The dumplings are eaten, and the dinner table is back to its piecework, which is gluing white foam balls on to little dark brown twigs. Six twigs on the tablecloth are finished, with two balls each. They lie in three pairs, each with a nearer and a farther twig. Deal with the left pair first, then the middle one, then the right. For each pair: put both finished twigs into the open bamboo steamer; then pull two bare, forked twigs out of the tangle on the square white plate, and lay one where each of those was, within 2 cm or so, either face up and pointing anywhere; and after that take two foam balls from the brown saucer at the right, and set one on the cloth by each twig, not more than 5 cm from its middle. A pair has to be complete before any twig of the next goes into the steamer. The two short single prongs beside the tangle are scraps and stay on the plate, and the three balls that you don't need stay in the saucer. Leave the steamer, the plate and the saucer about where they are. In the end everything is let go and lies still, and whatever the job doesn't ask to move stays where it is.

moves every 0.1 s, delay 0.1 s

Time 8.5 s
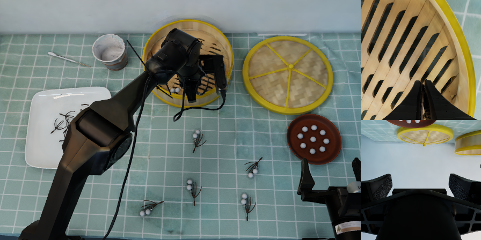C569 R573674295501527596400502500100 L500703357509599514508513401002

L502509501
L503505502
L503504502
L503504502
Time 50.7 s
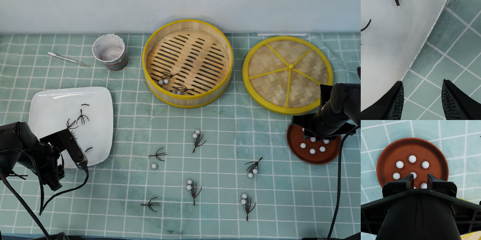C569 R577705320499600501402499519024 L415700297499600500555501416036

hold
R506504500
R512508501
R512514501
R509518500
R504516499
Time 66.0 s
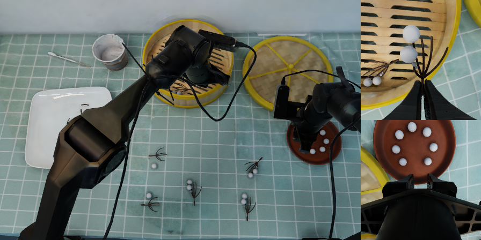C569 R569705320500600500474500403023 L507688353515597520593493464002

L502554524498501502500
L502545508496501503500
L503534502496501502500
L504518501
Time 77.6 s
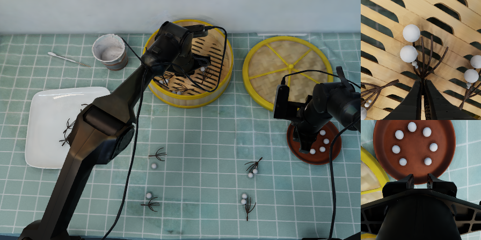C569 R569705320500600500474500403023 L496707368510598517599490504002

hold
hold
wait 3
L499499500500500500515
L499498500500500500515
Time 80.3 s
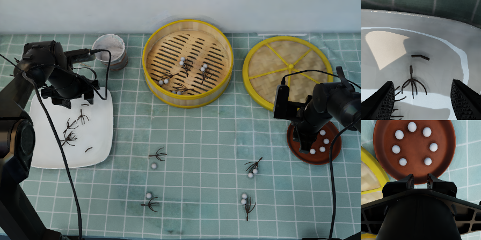C569 R569705320500600500474500403023 L423702343501600499599499516054

L493500498
L495500498
L495499498
L495499497
L496499498
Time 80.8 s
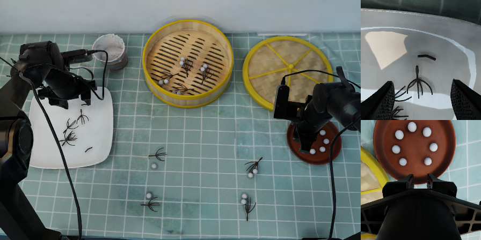C569 R569705320500600500474500403023 L422702343501600499599499516054

L497499498
L498499499
hold
hold
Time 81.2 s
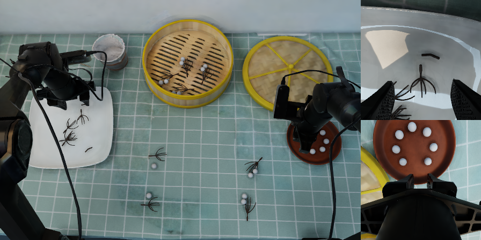C569 R569705320500600500474500403023 L421702342500600499599500516054

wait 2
L501508500500500500467
L502517500500500500467
L502524501500500500476
L502529501500500500492
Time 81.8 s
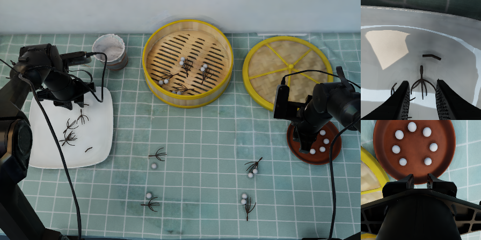C569 R569705320500600500474500403023 L421704342500600499599500516022

L503524501
L503518501
L502512501
L502511501
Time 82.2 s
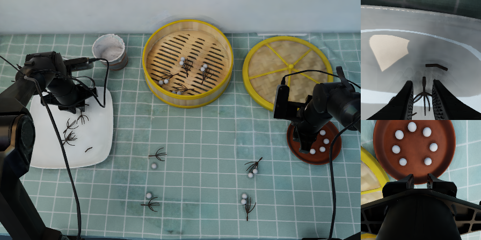C569 R569705320500600500474500403023 L420710342499600499599501516017

L502510500
L503509500
L503507500
L503506500
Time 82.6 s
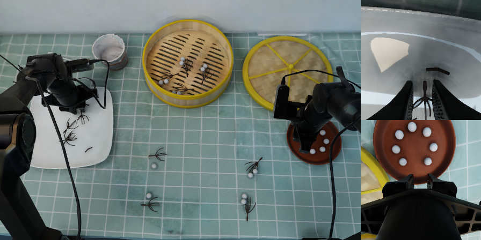C569 R569705320500600500474500403023 L420712342499600500599501516017

L503505500
L503505499
L503504499
L502503500
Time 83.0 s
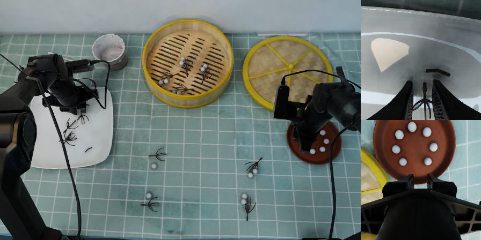C569 R569705320500600500474500403023 L420713342499600499599501516017

L501501500
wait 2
L501501500
L501502500
L501502500500500500495
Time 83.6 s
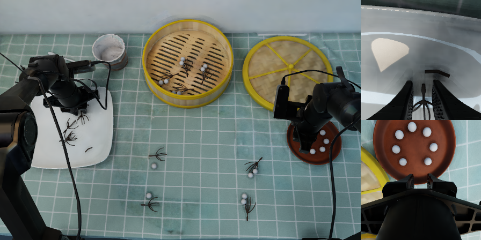C569 R569705320500600500474500403023 L421713342499600499599501516017

L501501500500500500495
L500501500500500500495
L500501500500500500495
L501501500500500500495
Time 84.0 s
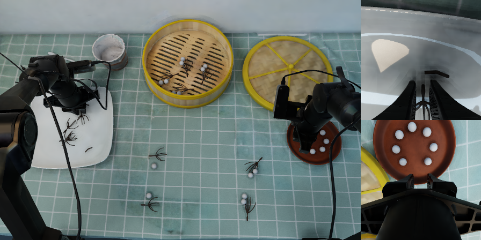C569 R569705320500600500474500403023 L421713342499600499599501516010

L501501500500500500495
L500501499500500500495
hold
hold
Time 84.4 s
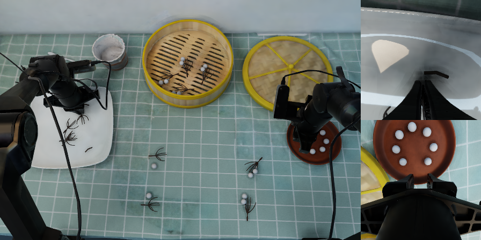C569 R569705320500600500474500403023 L421713342499600499599501516002

hold
L500495499500500500509
L500489499
L502480499
L504470499
L507468499
L509469500
L506478501
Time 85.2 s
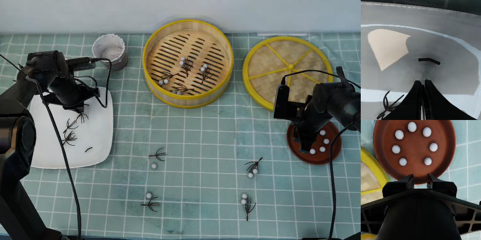C569 R569705320500600500474500403023 L423707341500600499599501515002

L502484502
L499489503
L498490503
L498490504
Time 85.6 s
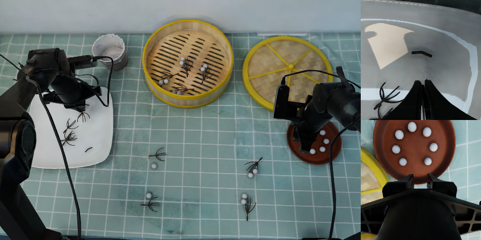C569 R569705320500600500474500403023 L424705341500600498599501515002

L498490504
L498491503
L499495501
L499498500
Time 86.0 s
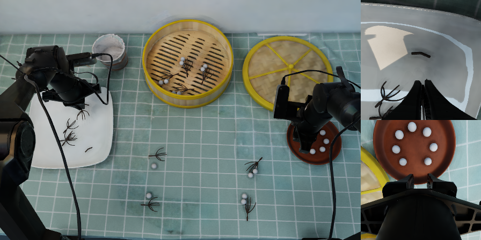C569 R569705320500600500474500403023 L424703342500600500599500515002

hold
hold
L508500499
L517500497
L533499493
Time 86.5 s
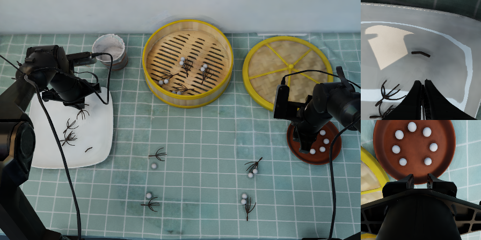C569 R569705320500600500474500403023 L425703342499600500599501516002

L545500490
L558501486499500499500
L566502484
L570502482
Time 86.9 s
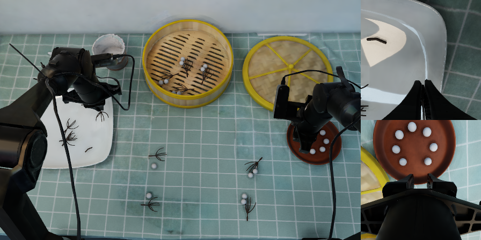C569 R569705320500600500474500403023 L441702339499600500599501515002

L572502482
L572501483
L572501484499498499500
L571503484
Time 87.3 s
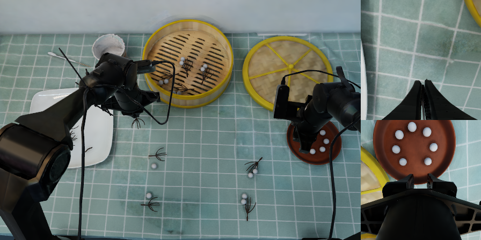C569 R569705320500600500474500403023 L465701334500600501599500515002

L571504484
L570509483
L568514483
L552527486
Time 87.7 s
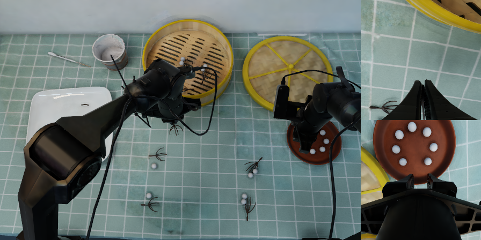C569 R569705320500600500474500403023 L490701329501600501599499515002

L537536490
L518536495
L507531500
L503519502
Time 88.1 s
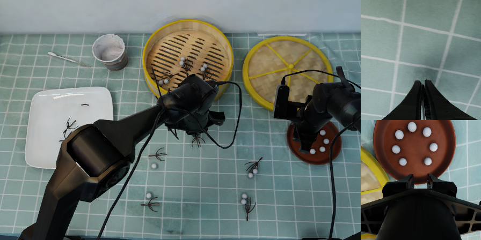C569 R569705320500600500474500403023 L502710325499600499599501516002

L501512501
L499509500500500500514
L498508499499500500512
L498508499499500500506
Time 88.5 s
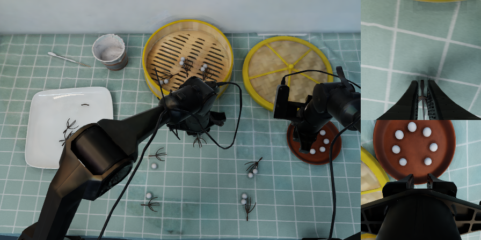C569 R569705320500600500474500403023 L503712326500600500599500516011

L498508499
L498507498
L499504499
hold
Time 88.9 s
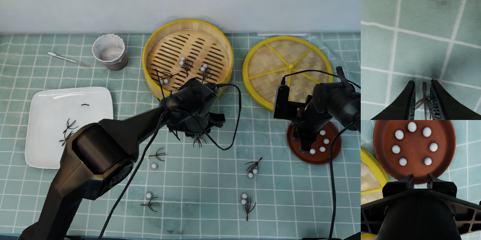C569 R569705320500600500474500403023 L502714325499600499599501516013

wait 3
L500492500
L500483500
L490472499500502500507
L481461498501504500507
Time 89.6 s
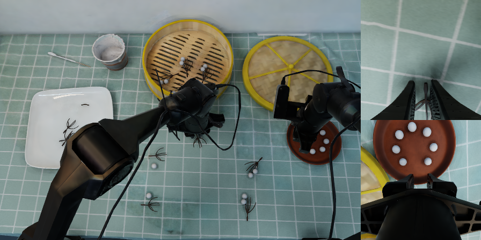C569 R569705320500600500474500403023 L502713325499600499599501516015

L460465496501507500511
L442475493500508501508
L431487491499509501512
L430494492500509501509
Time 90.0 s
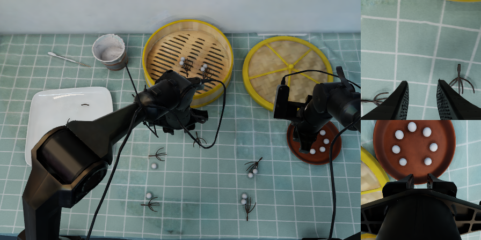C569 R569705320500600500474500403023 L488703324498600499600502508029

L432496493501509500512
L433496493502509499509
L432496493502509499512
L432497493502509499509
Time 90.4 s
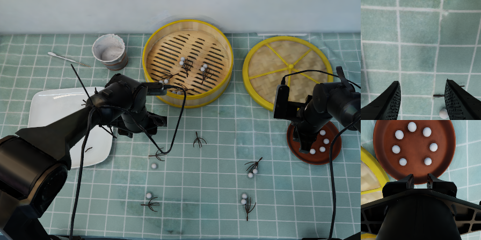C569 R569705320500600500474500403023 L463702321497600498600502499044

L432497493501510499508
L433498493501510499505
L433498492501510499500
L433498492502510500500
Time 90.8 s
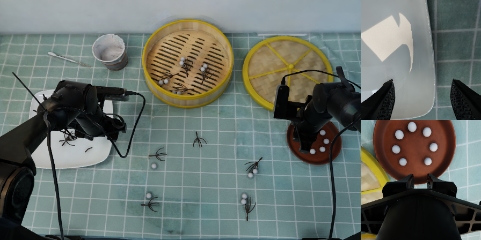C569 R569705320500600500474500403023 L439702318498600498599501489054

L437498493502509500500
L442498494501509500500
L455498495501507500500
L465497496501506500500
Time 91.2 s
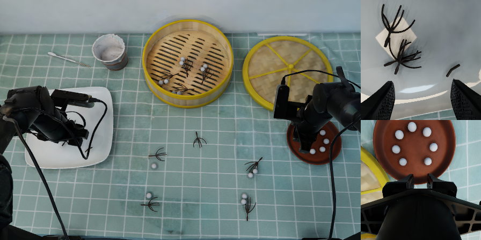C569 R569705320500600500474500403023 L418702316499600498598501480054

L481498497501503500500
L493498499
hold
hold
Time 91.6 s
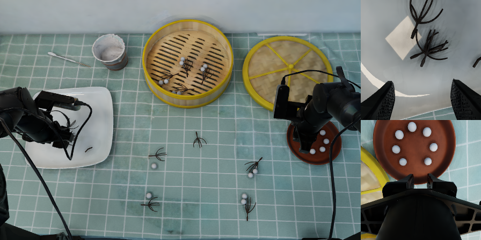C569 R569705320500600500474500403023 L411702315499600499597501476054

hold
hold
L501507500500500499464
L502516500500500499464
L501523500500500500472
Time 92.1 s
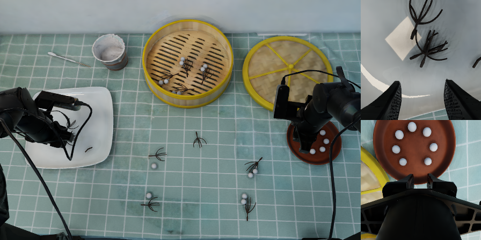C569 R569705320500600500474500403023 L411703315499600499597501476031

L501527500500500500490
L501522501
L501516501
L501511500
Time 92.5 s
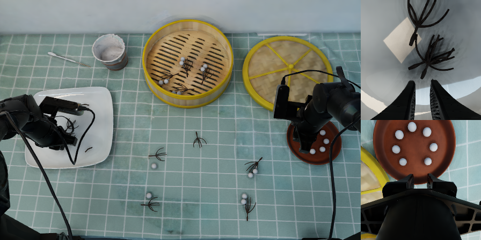C569 R569705320500600500474500403023 L411710315499600500597501477013

L502509500
L502508499
L502507499
L502506499
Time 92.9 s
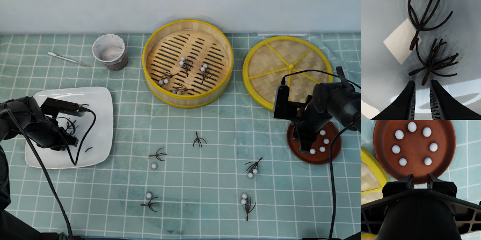C569 R569705320500600500474500403023 L411712316499600500597501477013

L502504499
L502503499
L502503498
L502503498
L502503499
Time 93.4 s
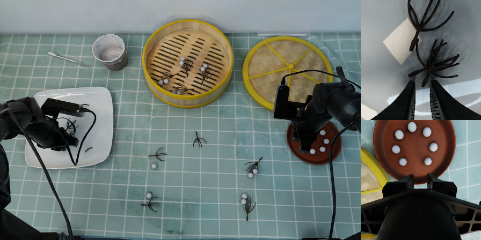C569 R569705320500600500474500403023 L411712316499600500597501477013

L501502500
hold
hold
hold
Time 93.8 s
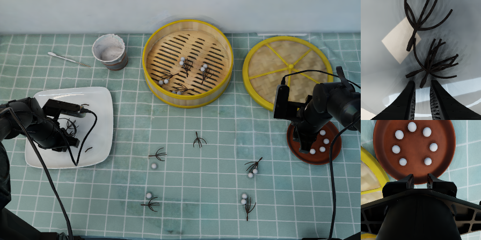C569 R569705320500600500474500403023 L411713315499600499597501477013

L500501500
hold
L500501500500500500495
L500501500500500500495
L500501499500500500495
L500501499499500500495
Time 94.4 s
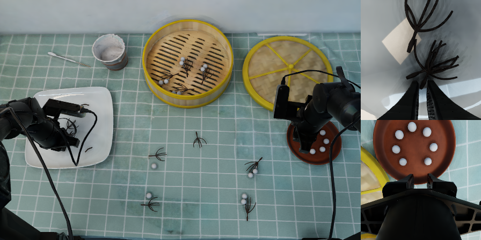C569 R569705320500600500474500403023 L411713316499600500597501477005

hold
hold
hold
hold
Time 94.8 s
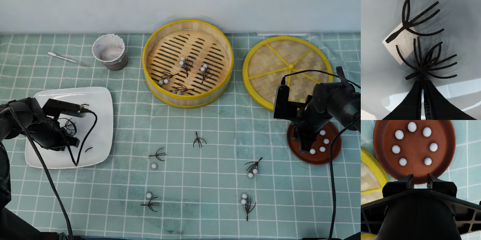C569 R569705320500600500474500403023 L411713316499600500597501477002

L500495500500500500509
L500489500
L502479499
L503470500
L505468501
L507472501
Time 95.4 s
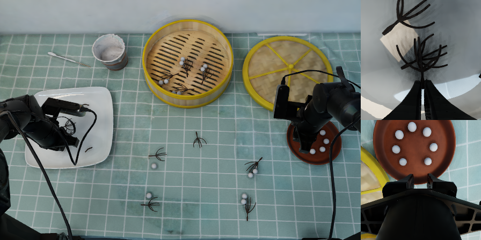C569 R569705320500600500474500403023 L413709314500600498597499476002

L505481501
L501487502
L498491503
L497492504
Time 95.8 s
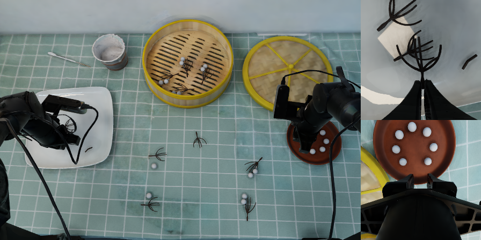C569 R569705320500600500474500403023 L415705314501600498597499477002

L497492504
L497492504
L498494503
L498497502
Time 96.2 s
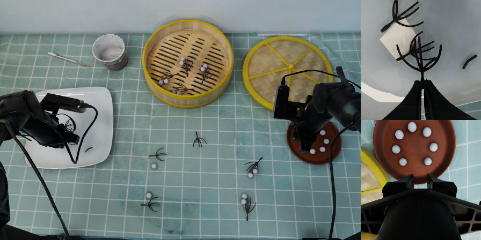C569 R569705320500600500474500403023 L414703315500600499597500476002

hold
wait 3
L508500496500503500500
L517500493500505500500
L533500486499510500500
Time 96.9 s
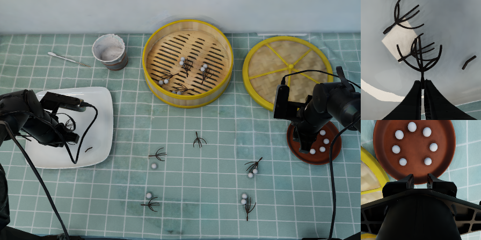C569 R569705320500600500474500403023 L415702315499600501597501475002

L545502479499514500500
L558503473499519500500
L565503470499521499500
L569502470499522499500
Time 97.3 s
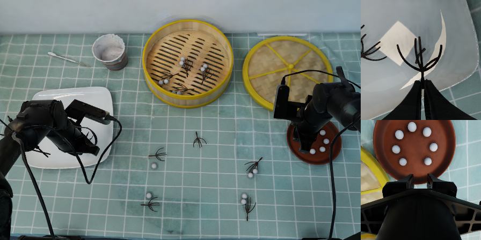C569 R569705320500600500474500403023 L431701308499600500591501458002

L569502470500522500500
L570502470500522500500
L569502469500522500500
L569502470500522500500
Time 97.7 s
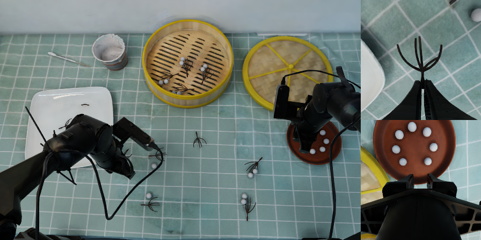C569 R569705320500600500474500403023 L455701299499600499576500434002

L570502472500522500500
L570506472499522500500
L568511472499522500500
L553523476499519501500
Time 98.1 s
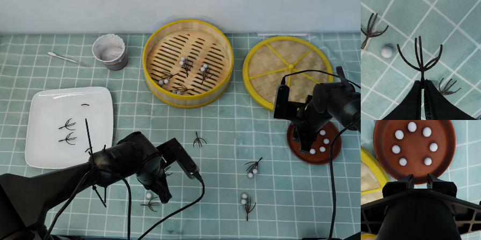C569 R569705320500600500474500403023 L479701290501600501555500417002

L539534482500517501500
L521535490500512501500
L512530497500508500500
L506518500500505499500
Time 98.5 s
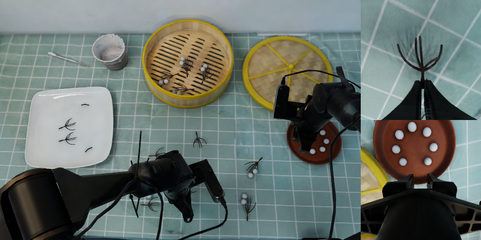C569 R569705320500600500474500403023 L491711284498600499541500409002

L503511500
L501507499500502500514
L500506499500501500512
L499505498500501500506
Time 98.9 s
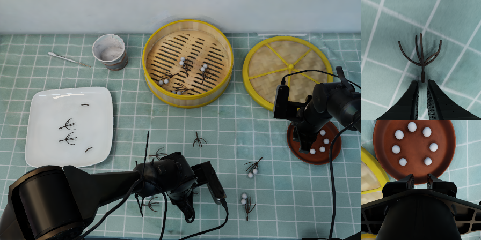C569 R569705320500600500474500403023 L492713284499600500538500408011

L499505498
L499505498
L498504498
L499502499
